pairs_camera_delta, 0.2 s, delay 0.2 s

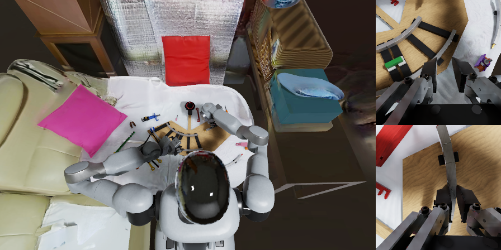R 186 15 1472, 19 37 91, 60 69 -40, 12. L -37 154 1291, 55 6 83, 62 64 -46, 24. Camera 1396, -1 -47 -88

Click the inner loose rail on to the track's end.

R: position x=-30 y=+25 z=+16 rotation rx=-1.2 ry=+2.1 rz=+5.2 grip=-12 | L: position x=+20 y=+3 z=+39 rotation rx=+1.6 ry=+4.7 rz=+14.0 grip=+1
